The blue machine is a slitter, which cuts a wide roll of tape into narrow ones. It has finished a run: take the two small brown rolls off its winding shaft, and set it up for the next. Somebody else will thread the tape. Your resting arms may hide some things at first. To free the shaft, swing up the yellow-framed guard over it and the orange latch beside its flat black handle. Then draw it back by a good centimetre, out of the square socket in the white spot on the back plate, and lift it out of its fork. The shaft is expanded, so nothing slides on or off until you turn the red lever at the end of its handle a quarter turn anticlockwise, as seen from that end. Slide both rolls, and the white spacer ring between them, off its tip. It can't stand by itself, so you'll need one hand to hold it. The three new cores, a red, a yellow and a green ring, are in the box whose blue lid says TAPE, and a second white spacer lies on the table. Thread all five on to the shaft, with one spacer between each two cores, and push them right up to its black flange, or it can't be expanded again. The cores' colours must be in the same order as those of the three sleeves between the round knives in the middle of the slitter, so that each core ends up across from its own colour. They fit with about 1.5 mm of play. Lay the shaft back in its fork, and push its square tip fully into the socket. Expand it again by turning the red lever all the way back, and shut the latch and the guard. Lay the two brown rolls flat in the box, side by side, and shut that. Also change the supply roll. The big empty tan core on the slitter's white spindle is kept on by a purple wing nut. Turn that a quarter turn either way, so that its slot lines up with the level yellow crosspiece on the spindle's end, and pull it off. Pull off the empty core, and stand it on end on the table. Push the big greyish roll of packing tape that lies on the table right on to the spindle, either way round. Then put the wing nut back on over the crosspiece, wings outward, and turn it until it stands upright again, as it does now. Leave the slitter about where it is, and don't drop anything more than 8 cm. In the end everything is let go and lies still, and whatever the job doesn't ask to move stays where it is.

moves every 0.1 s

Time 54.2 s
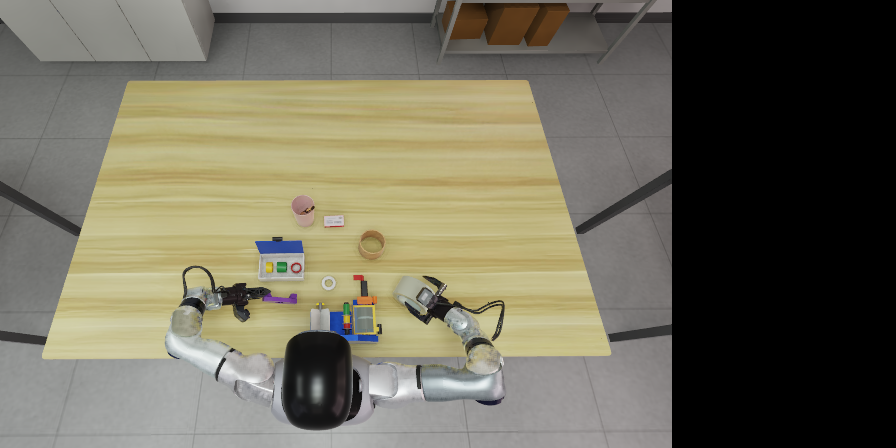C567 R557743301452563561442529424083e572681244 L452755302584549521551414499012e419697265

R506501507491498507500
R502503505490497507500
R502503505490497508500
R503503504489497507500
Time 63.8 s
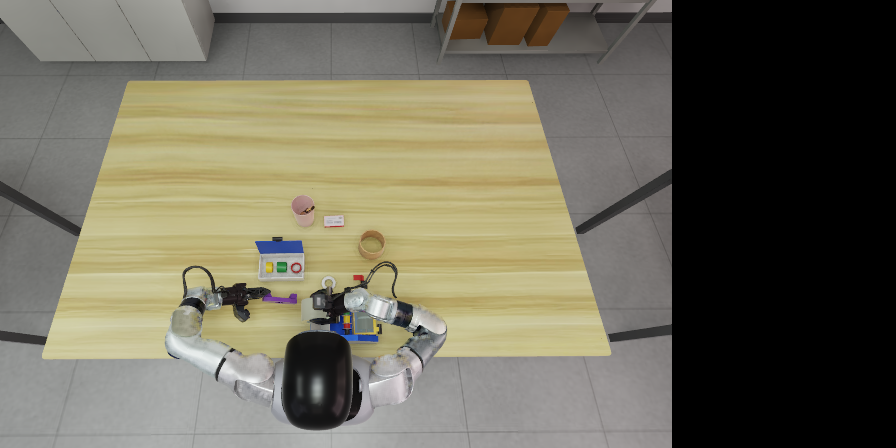C567 R483747287423564500501502400061e558717271 L452755302584549521551414499012e419697265

R500502497
R500501498
R500501498
R500501498
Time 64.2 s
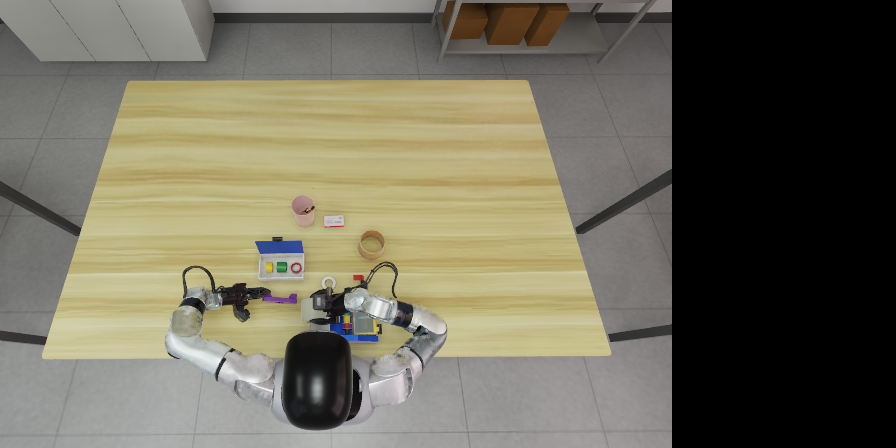C567 R483747287423564500501501400061e558717271 L452755302584549521551414499012e419697265

hold
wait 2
R500501493
R500501488
R500501486
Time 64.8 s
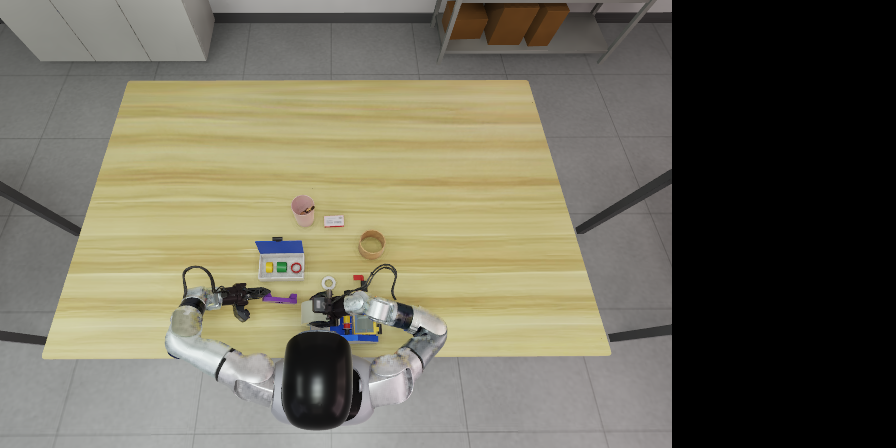C567 R483747285423564500501501400061e558718270 L452755302584549521551414499012e419697265

R501501489
R501501490
R501501491
R502500494
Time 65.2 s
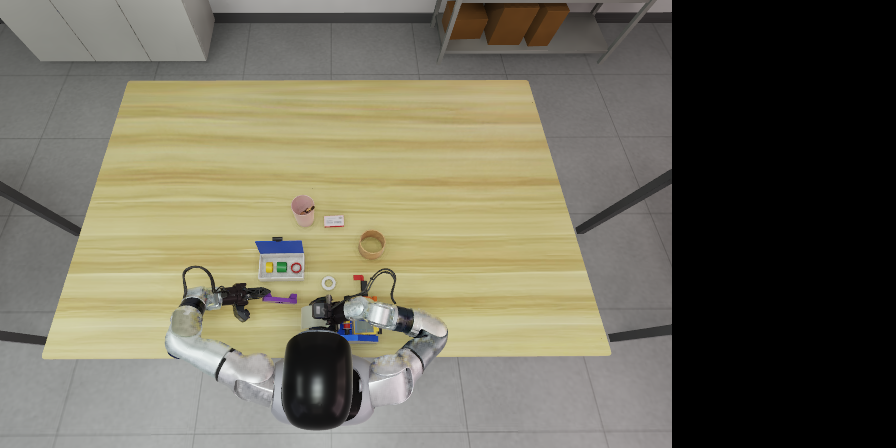C567 R483747282423564499502501400061e559718269 L452755302584549521551414499012e419697265

R502501494
R502501493
R502501495
R502500496
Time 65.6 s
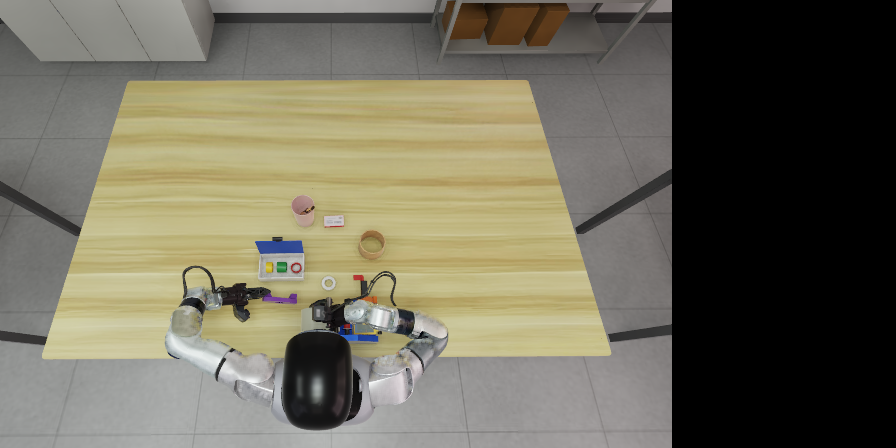C567 R483747280423564501501502400061e559719268 L452755302584549521551414499012e419697265

R501501496
R501501496
R501501496
R501501496
R501501496
R501501497
R501501497
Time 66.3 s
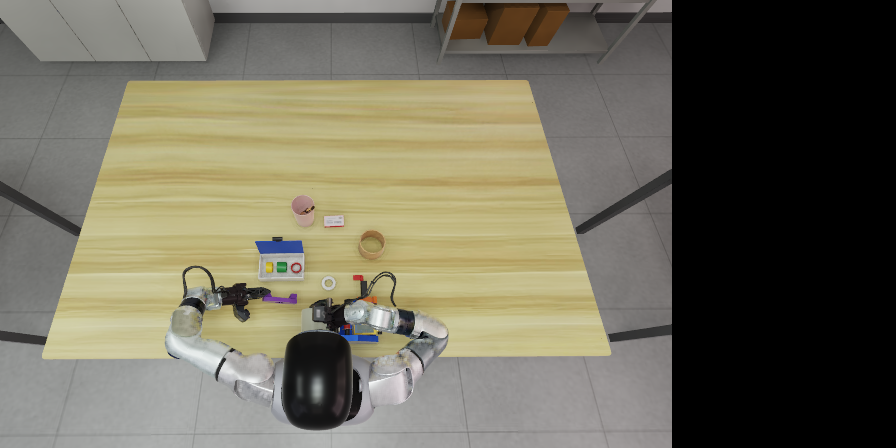C567 R483747280423564501501502400061e559719268 L452755302584549521551414499012e419697265

R501501498
R501501498
hold
hold
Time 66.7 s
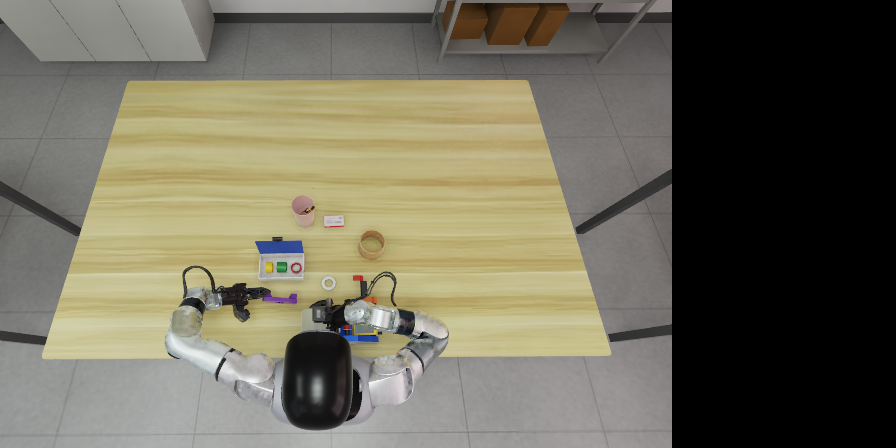C567 R483747280423564500501502400061e559719268 L452755302584549521551414499012e419697265

R500501499499500500514
R500501499499500500514
R500501500500500500511
R500499505
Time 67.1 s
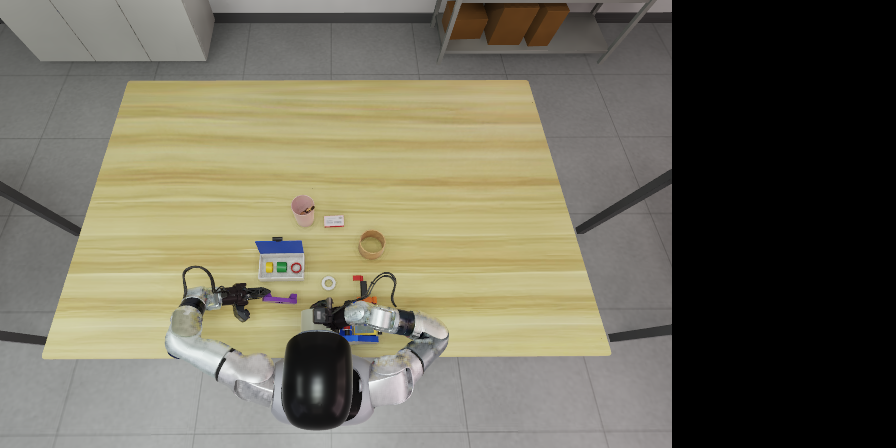C567 R483747278423564497503499400074e559719268 L452755302584549521551414499012e419697265

R499499506
R500499506
R499499505
R499482506503502498500
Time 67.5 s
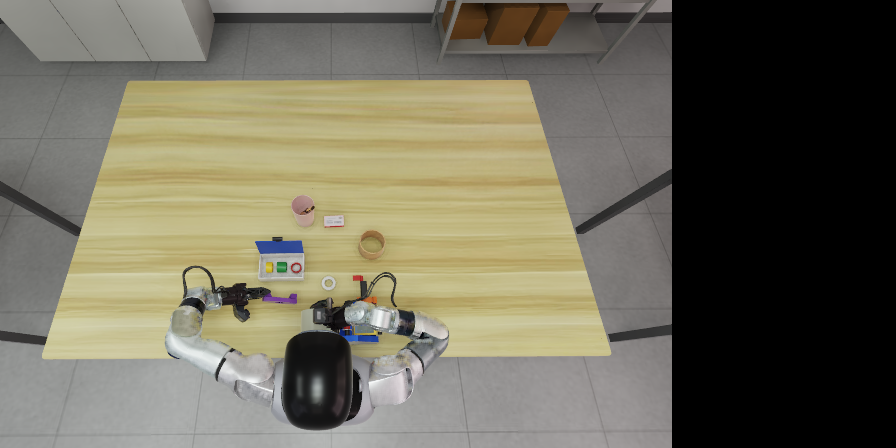C567 R483747279424565498502500400074e559718269 L452755302584549521551414499012e419697265

R499467507503503496500
R511466511504504491492
R524477518504505487492
R526486521504505487494
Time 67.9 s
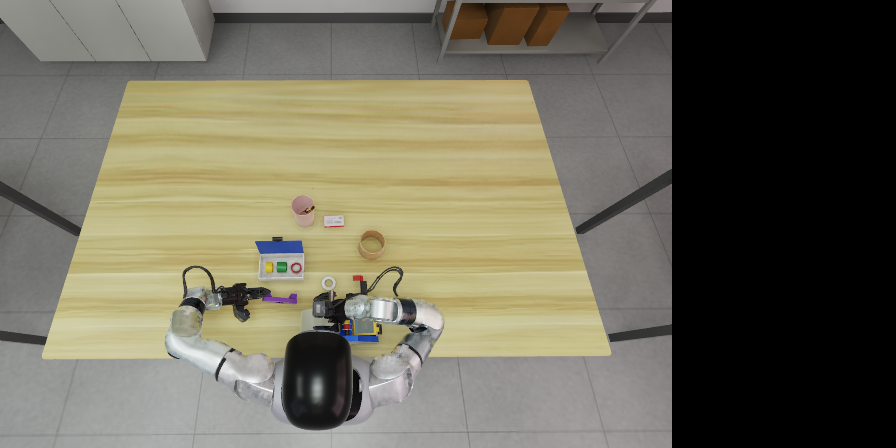C567 R487737284432573505500507400066e557712275 L452755302584549521551414499012e419697265

R526492525504505488491e511466504
R527496527504505488493e514466499
R527499527504505489500
R526500528505504489493
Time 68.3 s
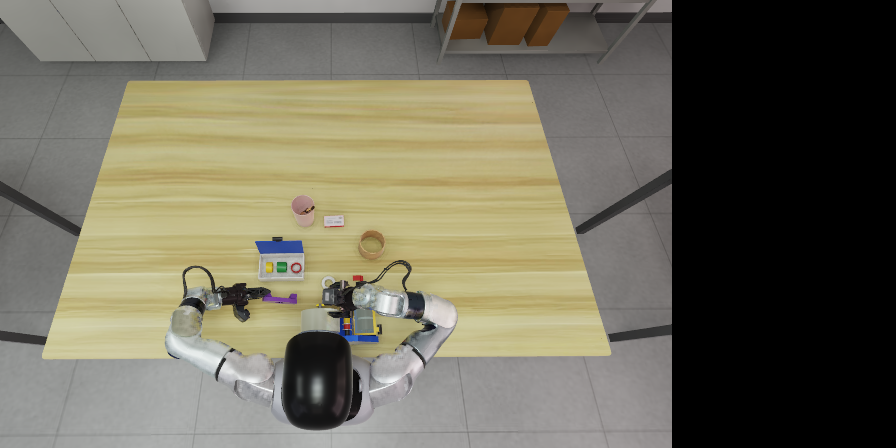C567 R497736292444582512496512401057e561701276 L452755302584549521551414499012e419697265

R528500531506504488493
R528499532507504488500
R528502532507505488492
R529505533507505487492
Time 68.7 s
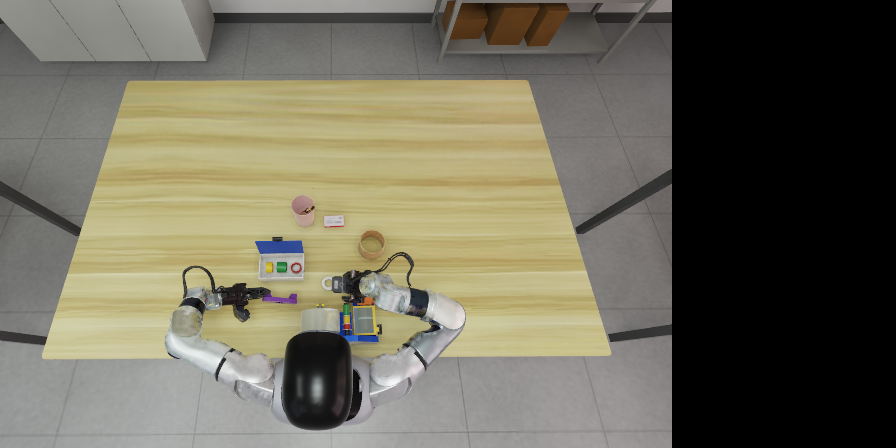C567 R507737301458589519495519402047e562695275 L452755302584549521551414499012e419697265

R528506531507505488500
R523517526508505487493
R518528521508505487493
R514529518508505488500
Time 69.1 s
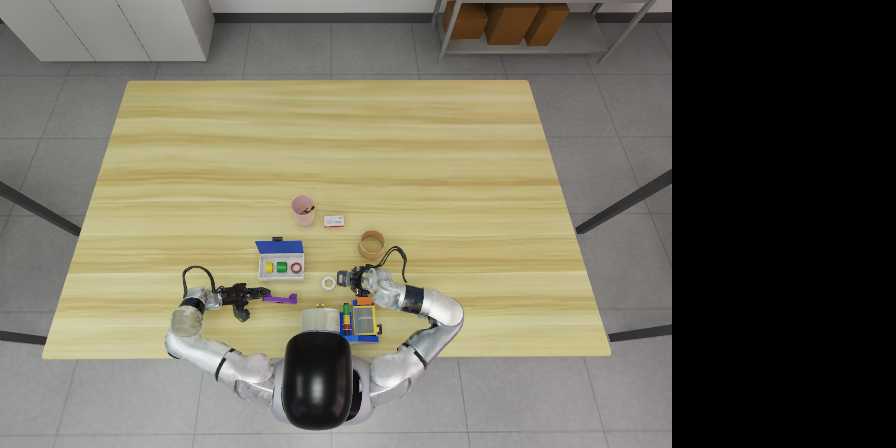C567 R514745308473593526495526404039e561696276 L452755302584549521551414499012e419697265

R511529515508506488493
R507526512508505488493
R505524510508505489500
R506518510507505491500
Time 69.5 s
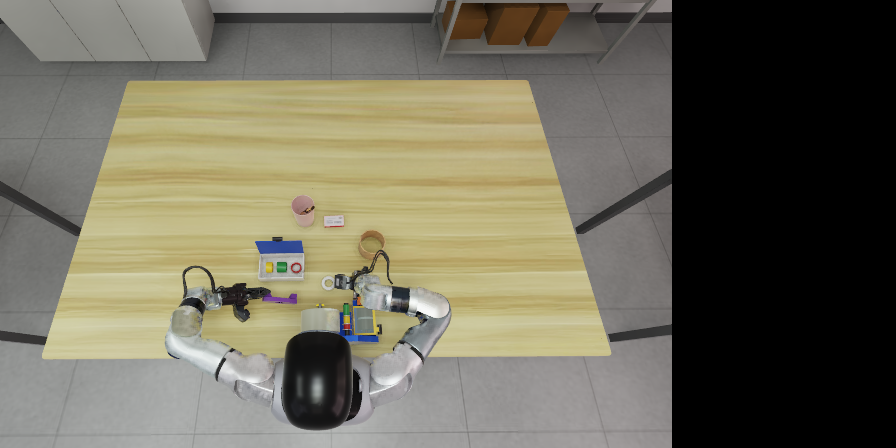C567 R515755309486594532495532405032e556702279 L452755302584549521551414499012e419697265

R505514510507505492500
R504510511506504492500
R503508510506503493500
R504506510505503494500
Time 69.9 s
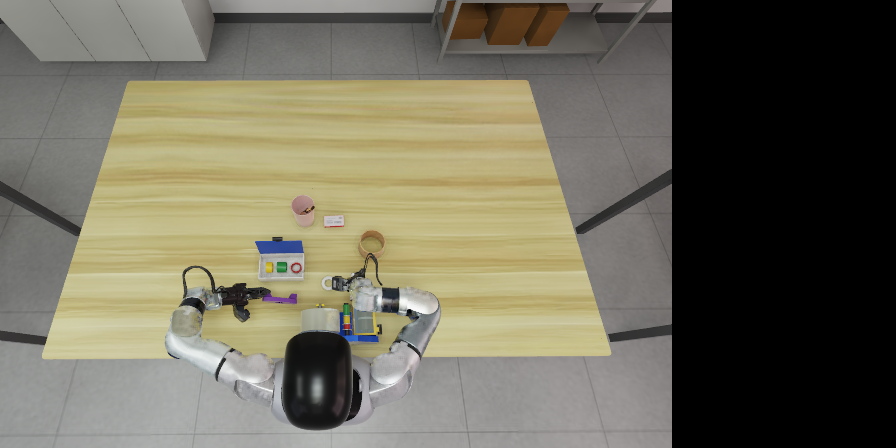C567 R515760311495593536495536407032e552707281 L452755302584549521551414499012e419697265

R503505509505503495500
R502505509505503495500
R502505508505503495500e491501505
R502503509504502496500e493498504
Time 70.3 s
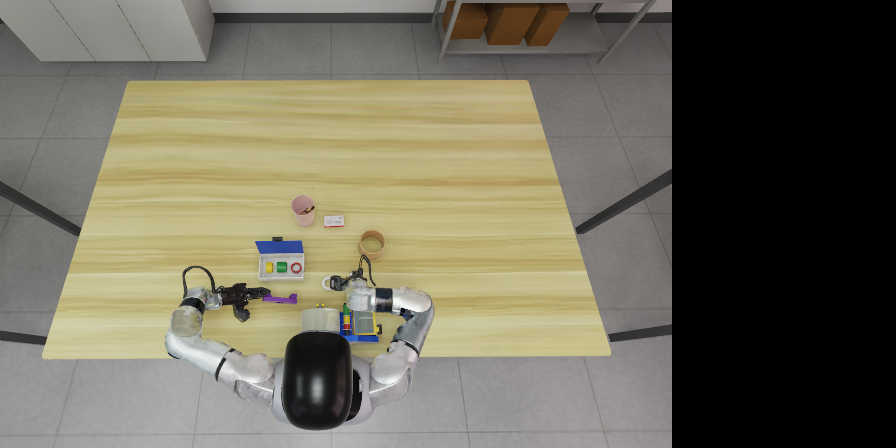C567 R515763313501591541496541409032e549709282 L452755302584549521551414499012e419697265

R502502504
R501500504
R500497504
R500497504
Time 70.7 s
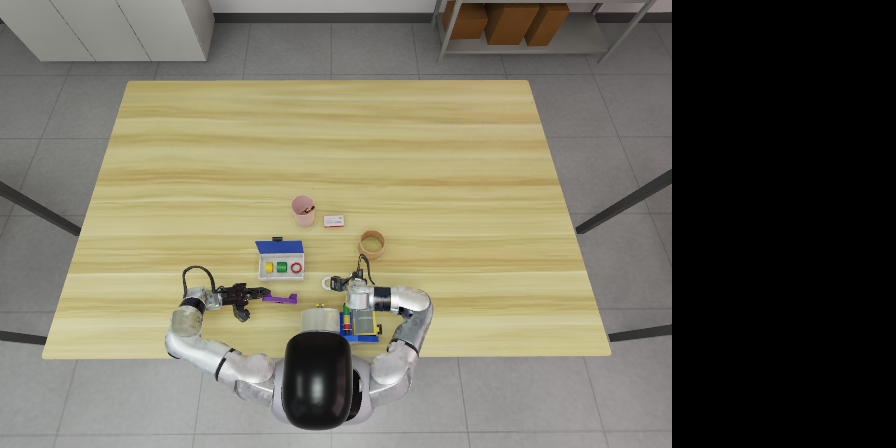C567 R516764312503592540496540408032e548709283 L452755302584549521551414499012e419697265

R500497504
R500497504
R500497504
R500497503
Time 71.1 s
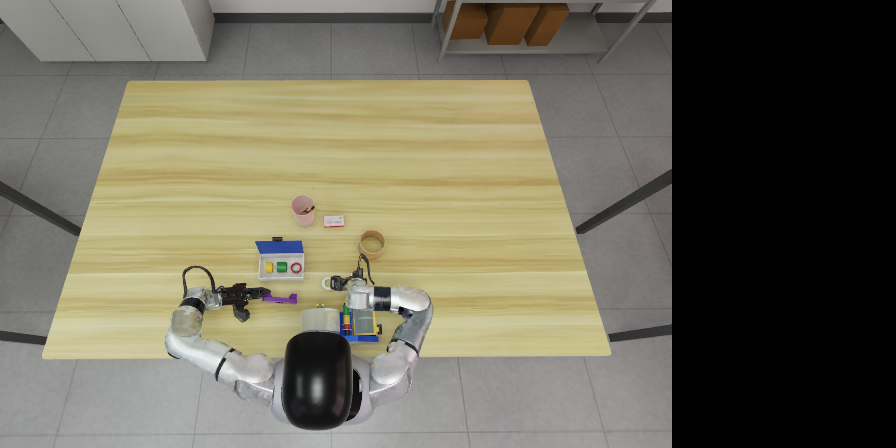C567 R516763313503591541496541409032e548708283 L452755302584549521551414499012e419697265

R500498502
hold
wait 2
R500505503501501495500
R501510505501501490500
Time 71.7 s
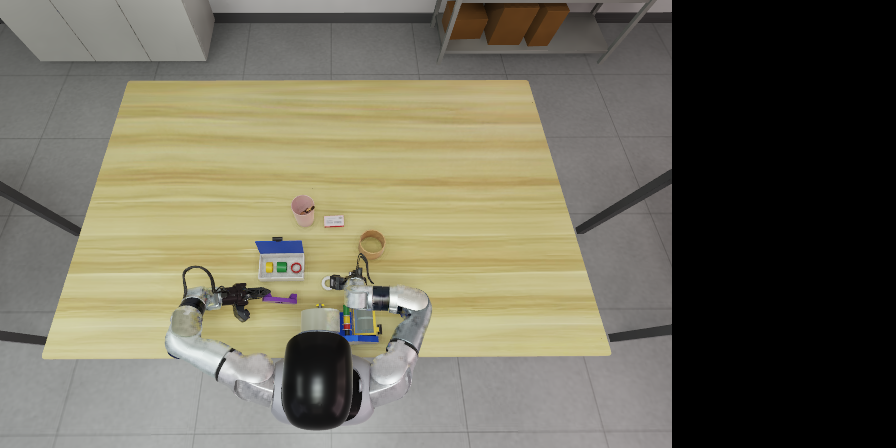C567 R515764314504591541496541409032e546709283 L452755302584549521551414499012e419697265

R503514506501500486500
R508515508501501484500
R507510505501501489492
R507505503500501494492
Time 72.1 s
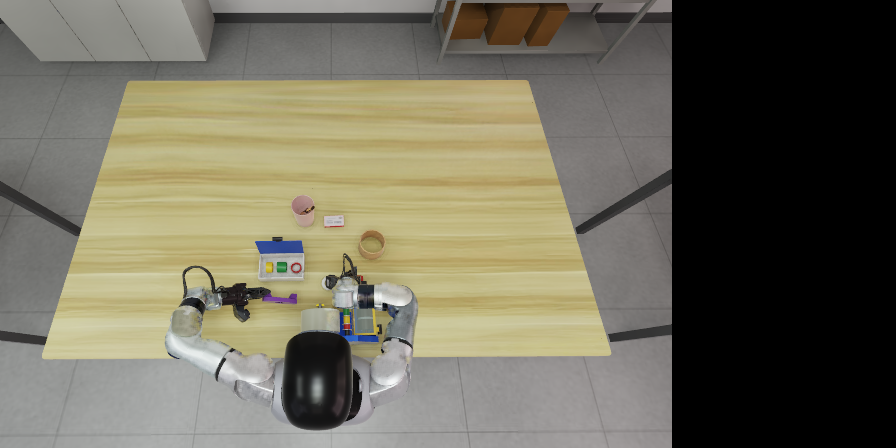C567 R515768315517589542502542409027e539710286 L452755302584549521551414499012e419697265

R505502501500500498484
R502501500500500499485
R501501500500500499487
R501501500500500499489
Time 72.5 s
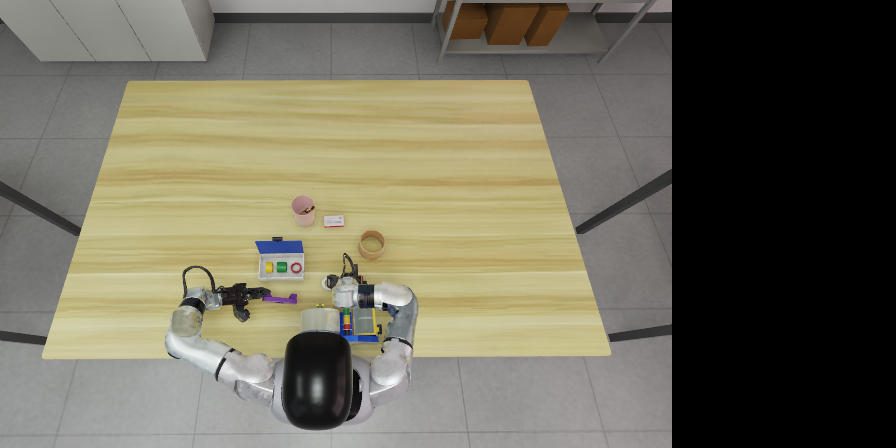C567 R516768316518589542502542409017e540710286 L452755302584549521551414499012e419697265

R501501500500499499493
R500500500501499499493
R500499500500499507493
R499497500500500515490
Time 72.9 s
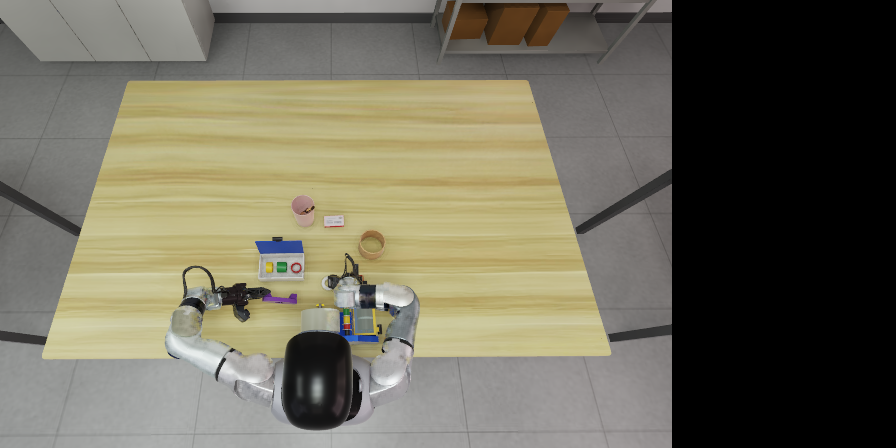C567 R516768316514590542501542409016e542710285 L452755302584549521551414499012e419697265

R497496499499500522490
R496495499499500523490e533490487
R496495498499499523490e532489485
R497495498499500522490
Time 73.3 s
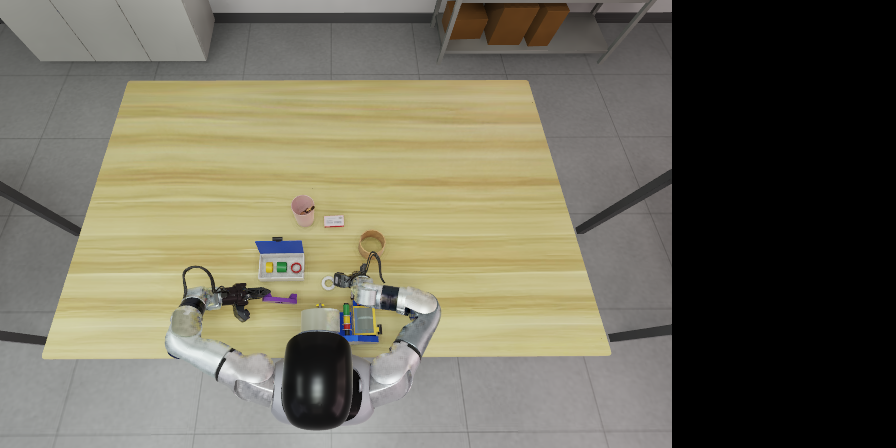C567 R516766316489590542490541409016e554707280 L452755302584549521551414499012e419697265

R497495498499499522490
R498495498498500523490
R499495499498499523490
R498495499498499523490
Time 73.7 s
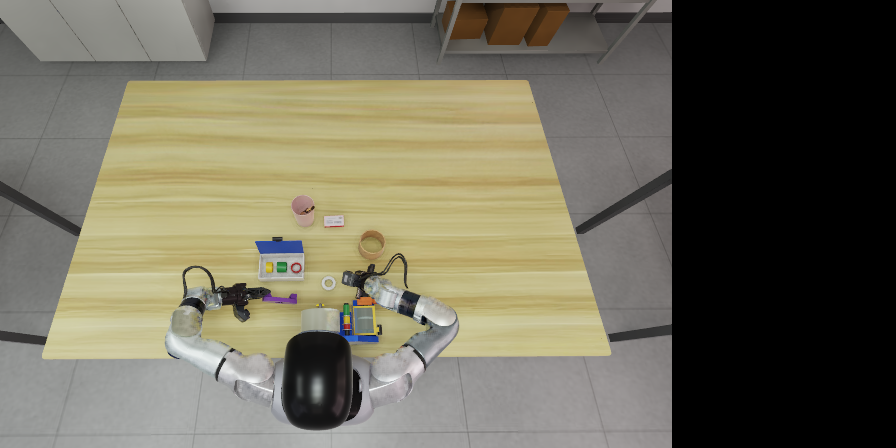C567 R516765316466584542479536409016e562706272 L452755301584549521551414499012e419697265

R499495499498499522490
R499495499498499522490
R500495498498499523490
R500495499498499523490
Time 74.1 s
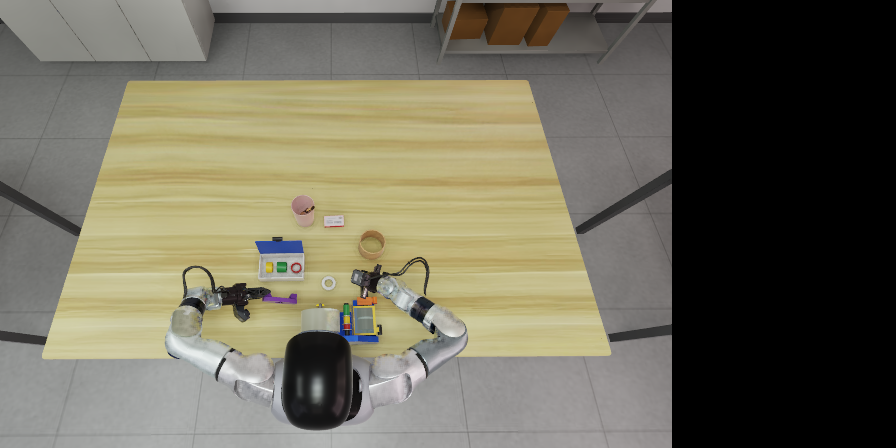C567 R516763316445573540471529409016e566707266 L452755301584549521551414499012e419697265

R501494499498500523490
R503495499498501523490
R503495499498501524490
R503495499498500524490
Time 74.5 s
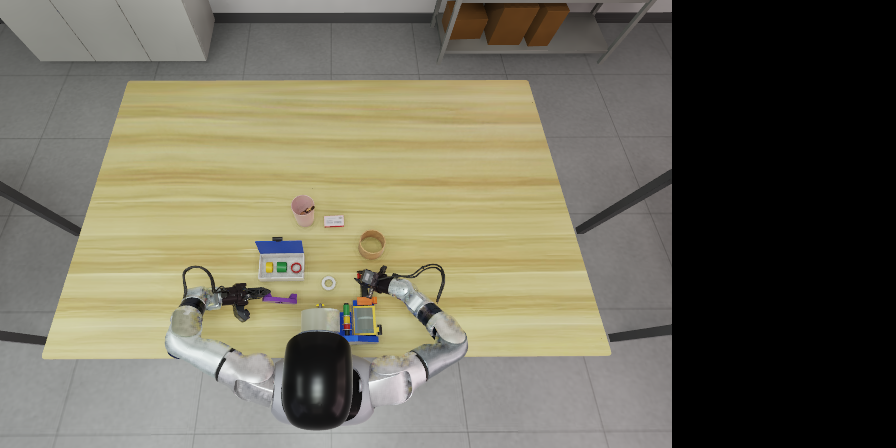C567 R516762316427556540465520408016e567712263 L452755301584549521551414499012e419697265

R504495500498500524490
R505496500498500523490
R506496500498501523490
R507496500498501523490
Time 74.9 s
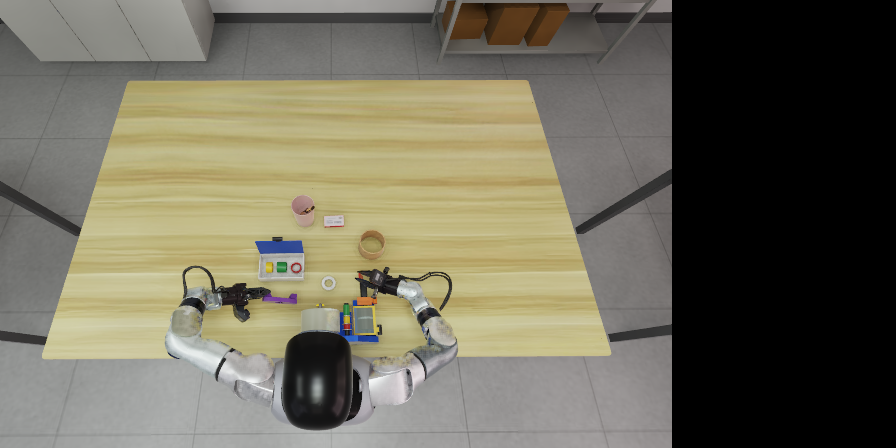C567 R517761316414534538462509408016e562720262 L452755301584549521551414499012e419697265

R508497500497501523490
R508497500498501523490
R507498500498502515490
R506499500499502507490
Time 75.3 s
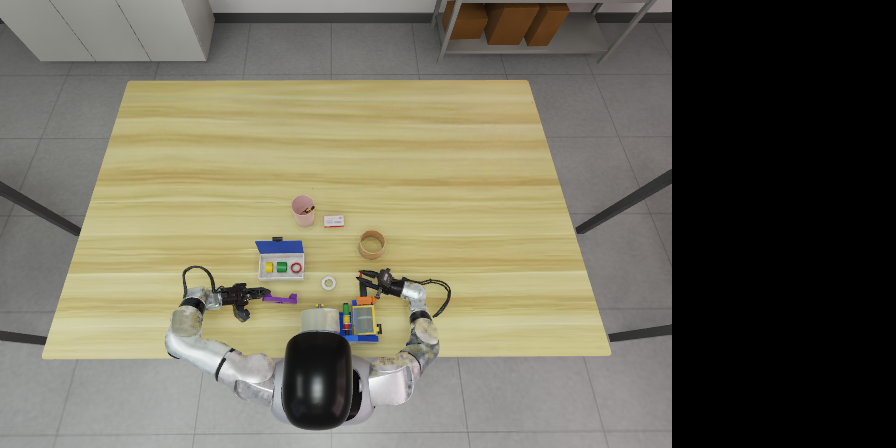C567 R518760316409515538461499408016e555727263 L452755301584549521551414499012e419697265

R504500499
R504500499
R503500499
R503500499
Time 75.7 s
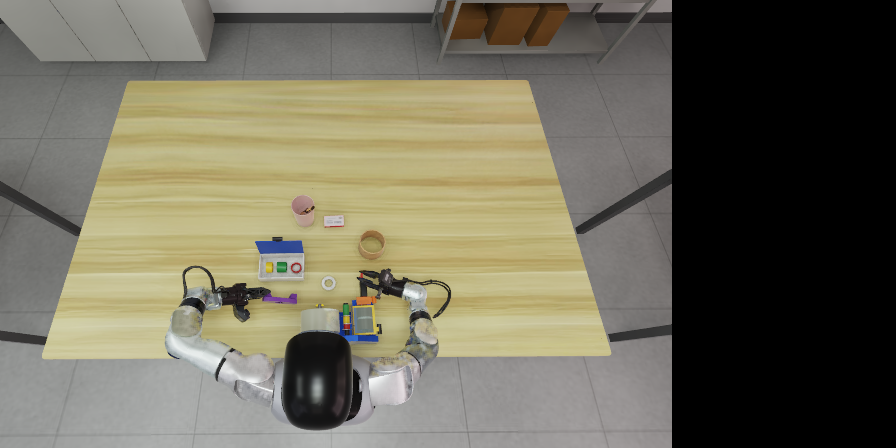C567 R518760316409514538461498408016e555727263 L452755301584549521551414499012e419697265

R502500500
hold
hold
hold
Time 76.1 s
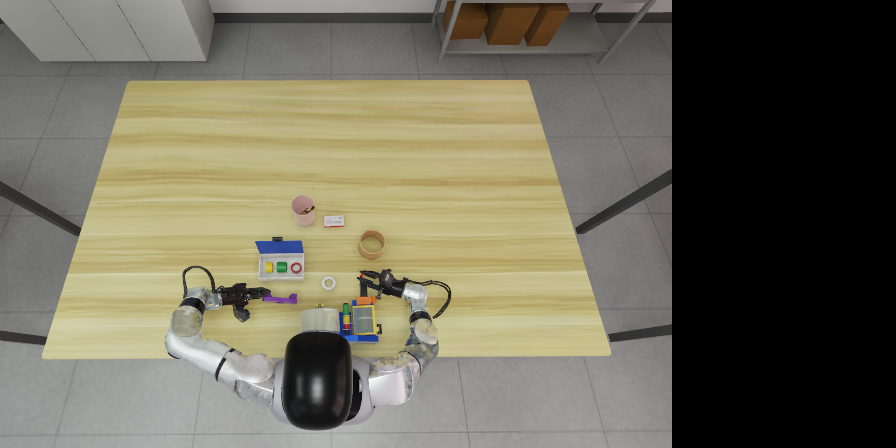C567 R518760316409514538461497408016e555727263 L452755301584549521551414499012e419698265

hold
R501500500500501500514 L515502500500500493500
R501500500500500500512 L530504501500500485500
R500500500500500500508 L529502503500499485500
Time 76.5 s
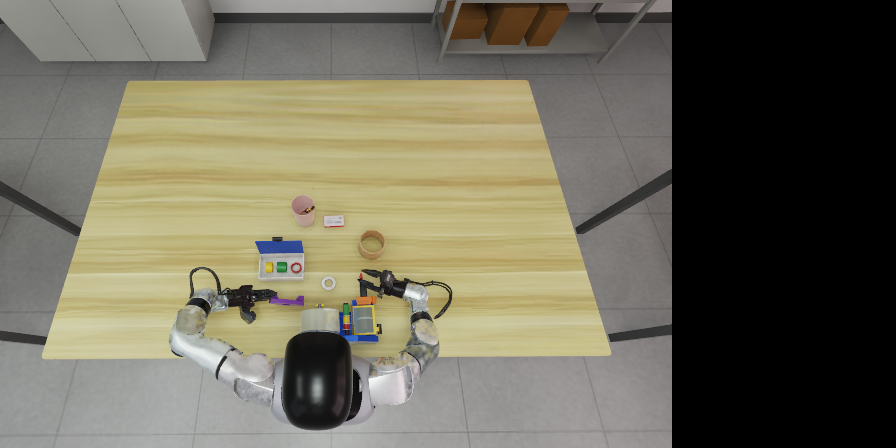C567 R519760316409514539460497408027e555727263 L459757300589541519542409500012e420701267

R508498496 L530500505501498484500
R518497491 L532501506501497483500
R518496491 L528502504501498485500
R521497488501497496494 L526501505502498484500
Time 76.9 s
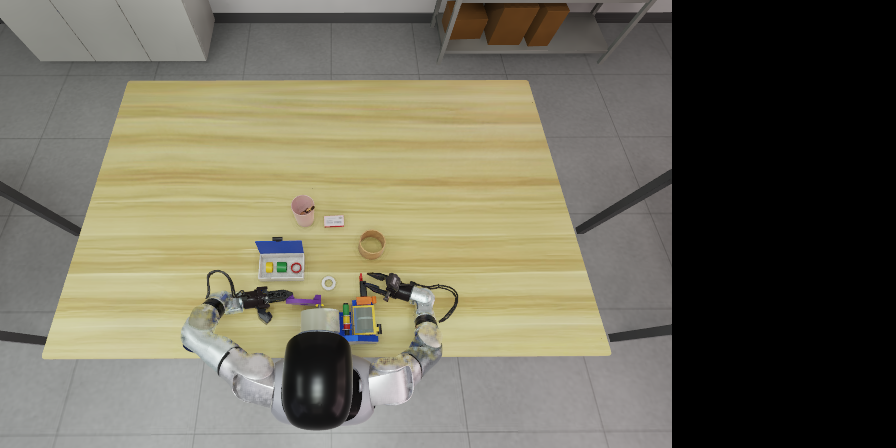C567 R524760312409515538461496408026e557726261 L470758301595524520524403500012e423708269

R527501481499494491494 L528501504501498481500
R520501485499495493500 L521501504501498486500
R517504482499494491492 L515500503501498489500
R519506479499492489493 L514500500501498490500
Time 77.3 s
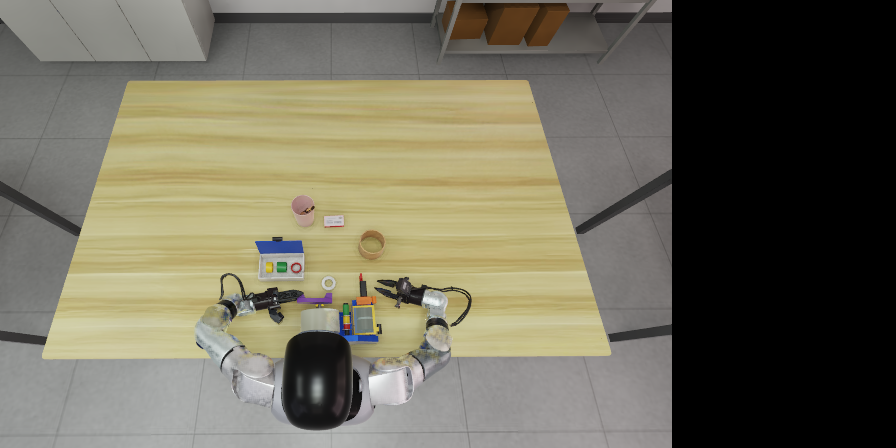C567 R533761307409525533466499406017e561724259 L479759301598507520507400500012e428715271

R517506480498492490500 L514500499500498491500
R513508481498493491493 L506499501501498496500
R512510482498494490493 L502499501
R511510482498493490500
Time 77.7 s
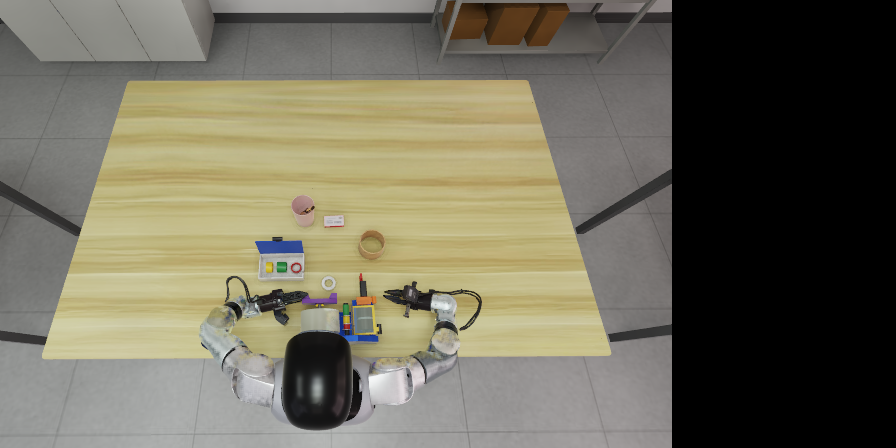C567 R538763301410536525473500404007e564721257 L481759300598502521502400499012e429718271

R507507486499494493500
R501507490499495493495
R498508493498496493495
R494508494498496494500
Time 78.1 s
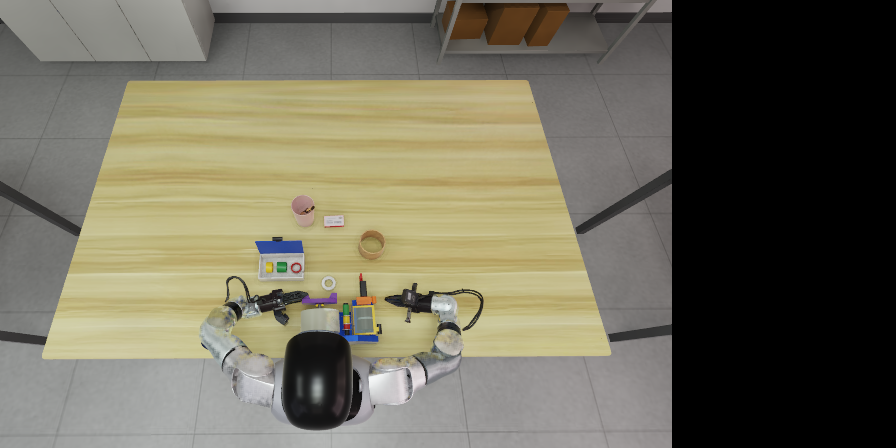C567 R538765298412543520478500402000e565720256 L481759300598502522502400499012e429718271

R494508495498496494500
R495507496499496494500
R495507497499496494500
R496505497499497496500
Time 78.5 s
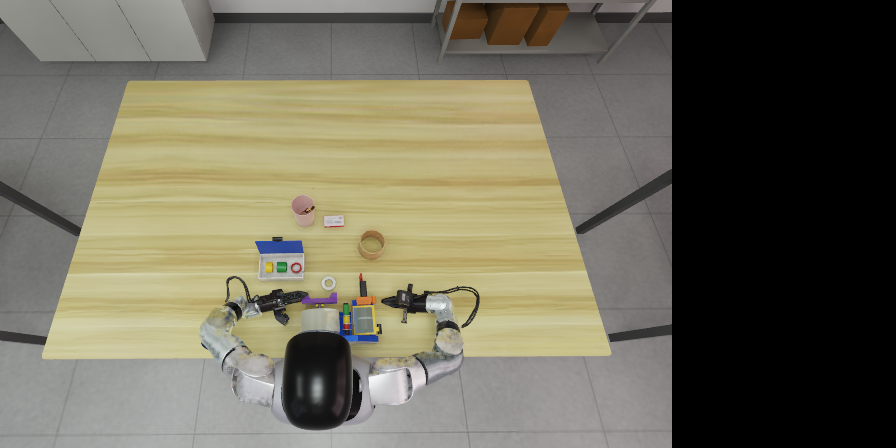C567 R536767296414548515482500402000e566718257 L481759301598502522502400499012e429718271

R499503498500498497500
hold
hold
hold
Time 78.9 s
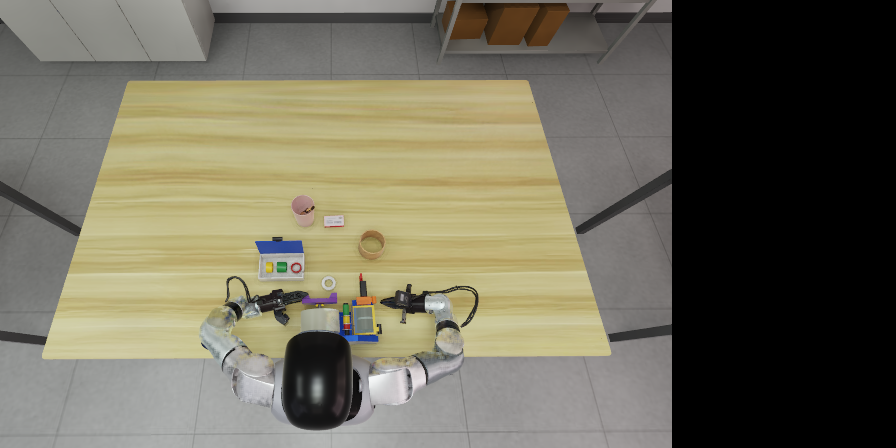C567 R535768296414549515483500401000e566718257 L481759300598502522502400499012e429718271

hold
hold
hold
L500500497
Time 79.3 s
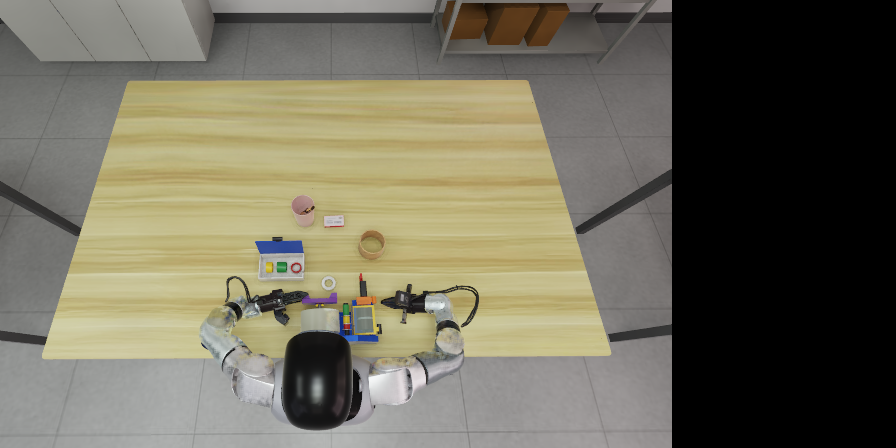C567 R536768296415550514484500401000e566718257 L481759300598501522501400499012e429718271

L500499494
L500499492
L500500491
L500500493
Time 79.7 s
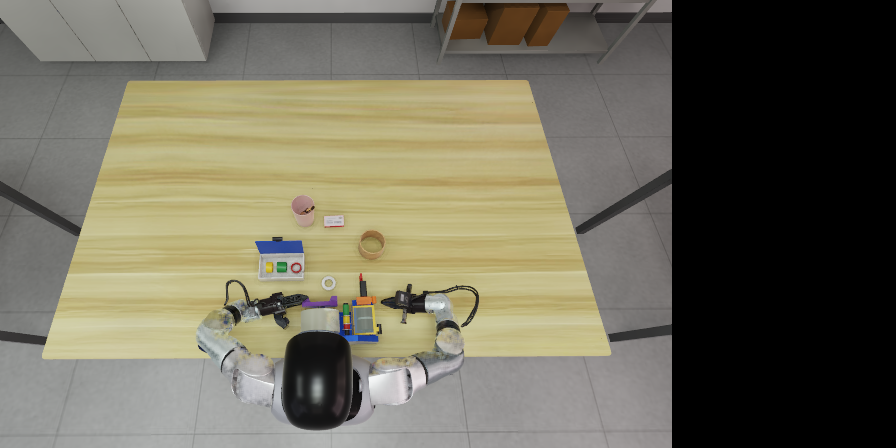C567 R536768296415550514484500401000e566718257 L481758298597501522501400500012e428717269

L500500493
L500500492
L500501491
L500501493
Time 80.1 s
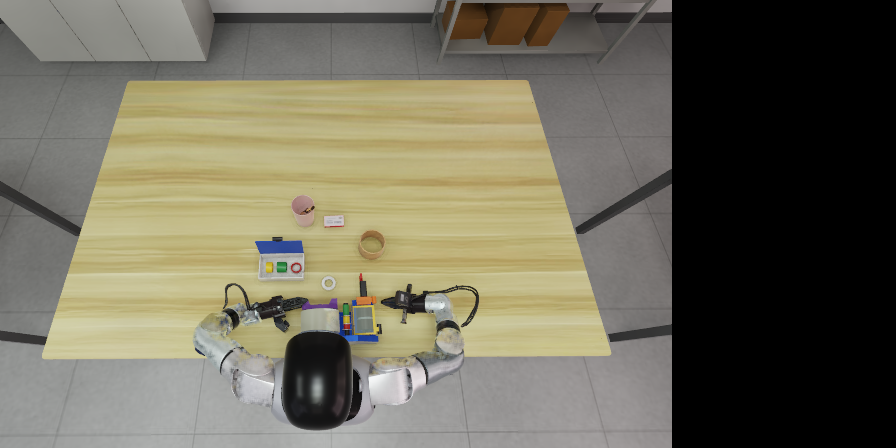C567 R536768296415550514484500401000e566718257 L481758296597501523501400500012e426717268

L500501496
L500501497
L500500498
L500501498
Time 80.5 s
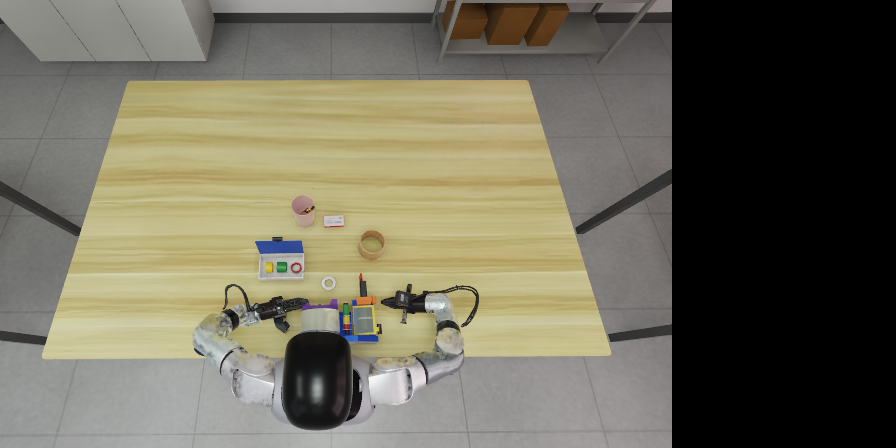C567 R536768296415550514484500401000e566718257 L481758295597501523501400499012e426717268

L500501498
hold
hold
hold
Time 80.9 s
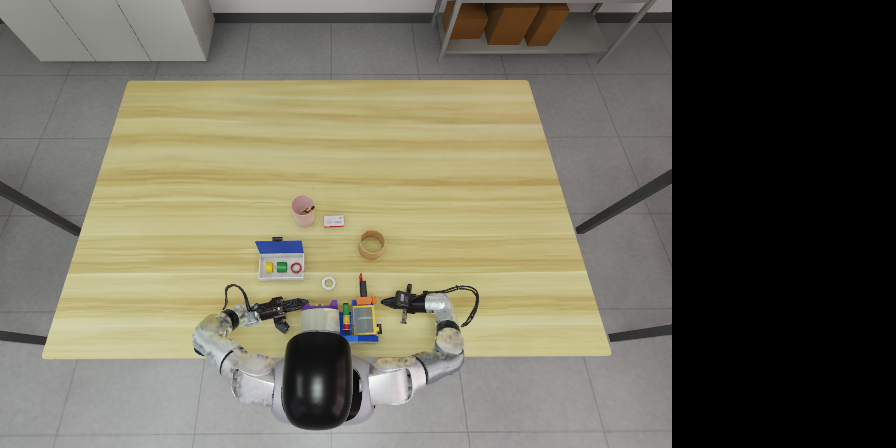C567 R536768296415550514484500401000e566718257 L481759295597501522501400499012e426716268

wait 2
R491502500 L500497500500500508500
R483505500 L500495501499500516500
R479505498 L503493500499500521500
R479504497 L503493500499498522500
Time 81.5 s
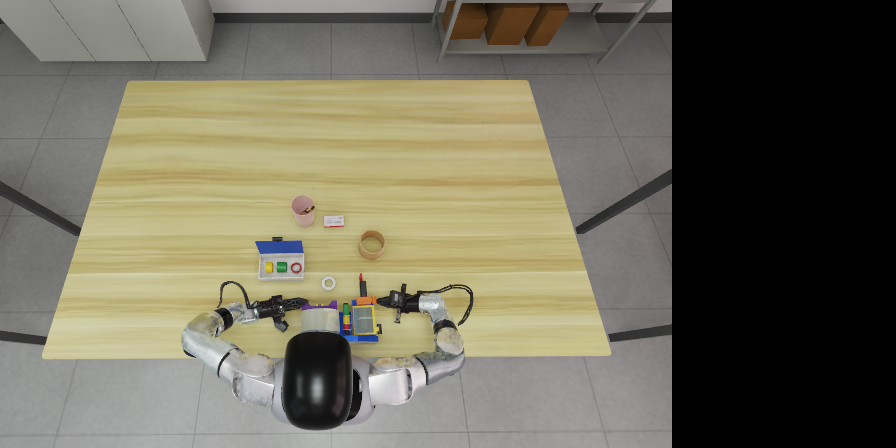C567 R531769297415550515483501401000e567717256 L481757295596520521520402500012e422709267

R487493497 L503493500499498522500
R494484497 L504493501499498522500
R494476497 L504493501499498522500
R491473499499500503500 L504494502499498523500
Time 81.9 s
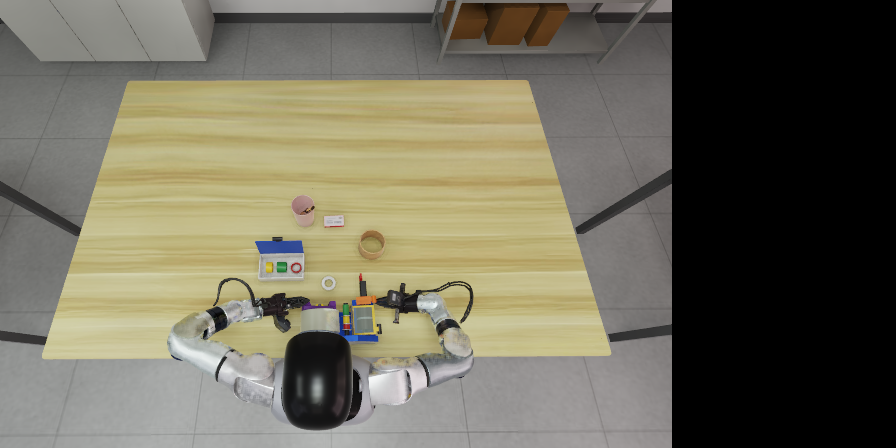C567 R530764296416553514483501401000e570711255 L482755295586546522547412500012e419700265

R485473499500500504500 L505494502499498523500
R480474499500500504500 L505494501499498523500
R476478500500500503500 L505494501499498522500
R473482500 L505494501499497522500
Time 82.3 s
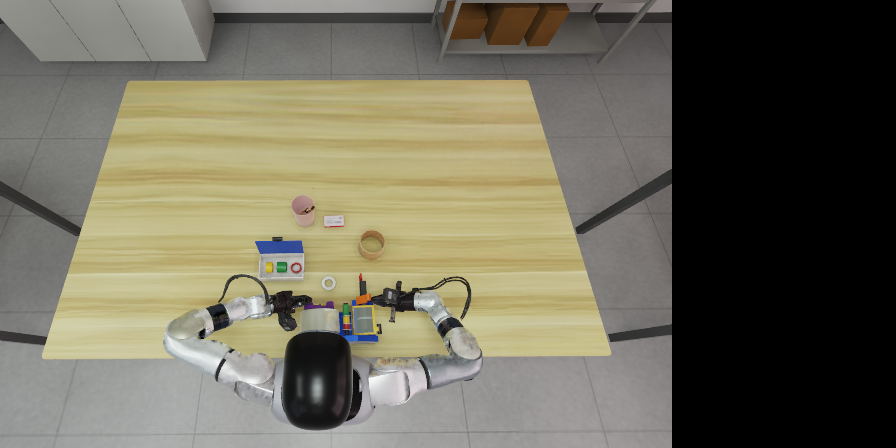C567 R525756295416552515483501401000e572705254 L483753295569568522570429501012e419695266

R474489500 L505494501498497522500
R476493499 L505494501499497522500
R479498499 L506495501499498522500
R481500498 L506495502499498522500
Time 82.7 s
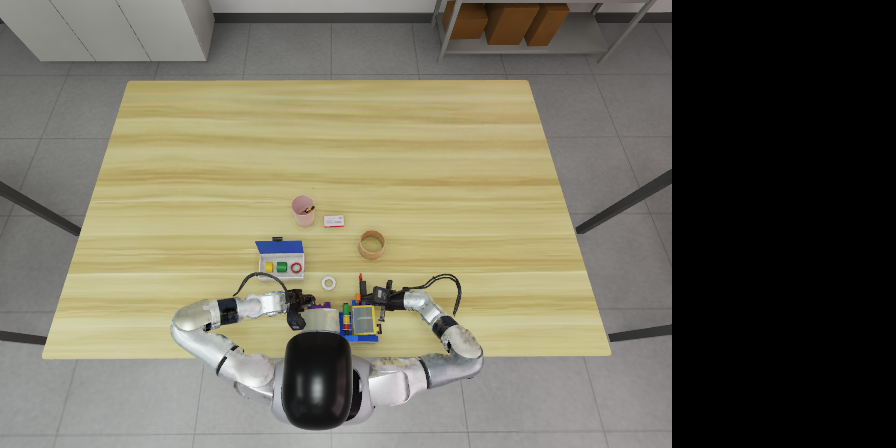C567 R518754296415551515482500402000e572704255 L485752295548585522587451502012e423694272

R487501498 L503496502499497515500
R493501498 L503496501499497515500e515504516
R496500498 L505496501500498517500e521505521
R496500498 L507496501500498520500
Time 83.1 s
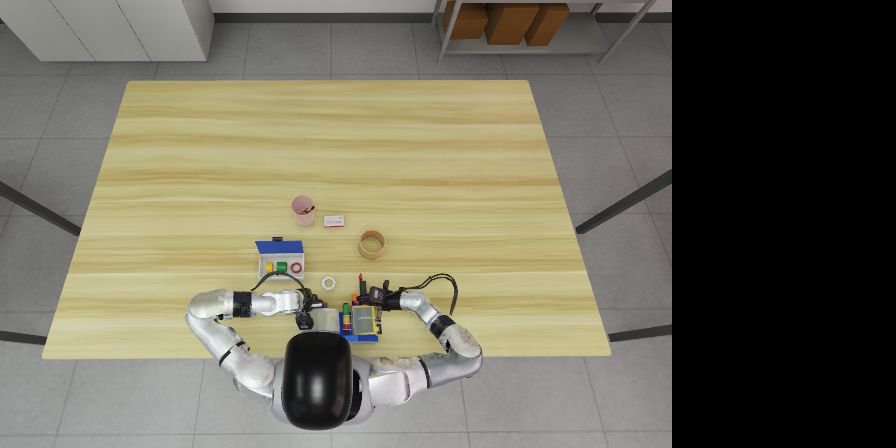C567 R516754296415551516482501402000e572704255 L486751295528594522596471503012e430695279

R496500498 L506496502499498520500
R497500498 L504497502499497514500
R497500498 L504497502499498514500
R498500499 L505498502500498517500
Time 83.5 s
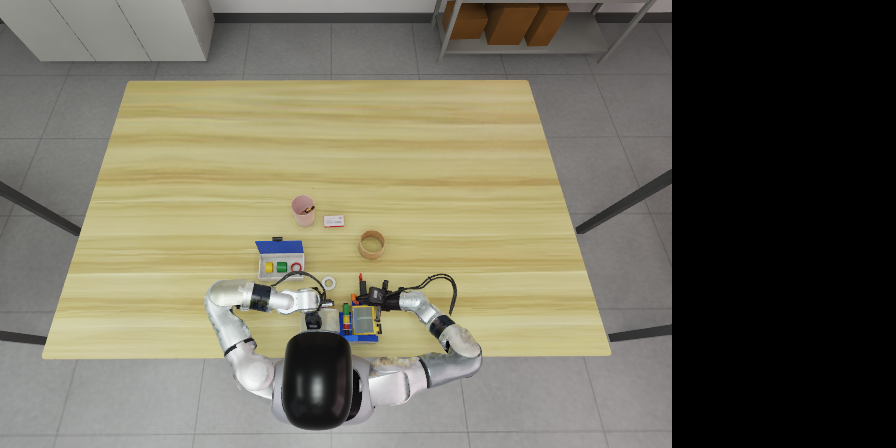C567 R515754296415550515482500402000e572705255 L488750295508598521600491504012e439694286

L504498502500498514500
L501498502500497507514
L500498502e505493501
L501498501e503492501
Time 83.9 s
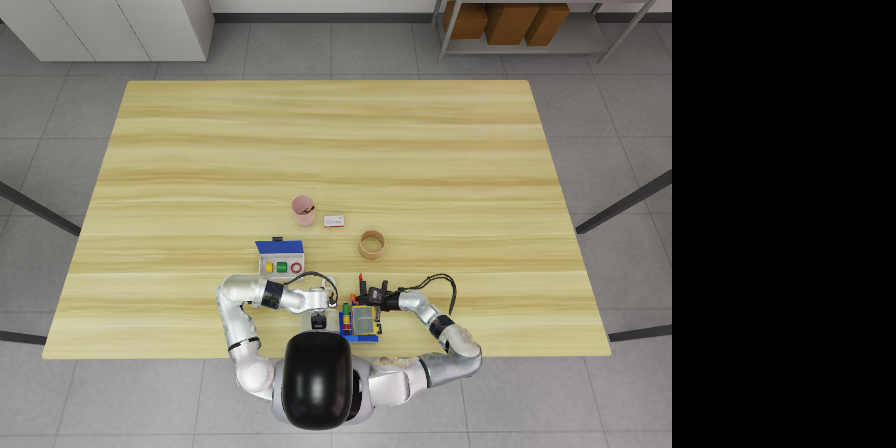C567 R515754296415550515483500402000e572705255 L489750295499598521600500505024e445693288

L501499501500500500491
L501499500500500500490
L501498501500500500494
hold
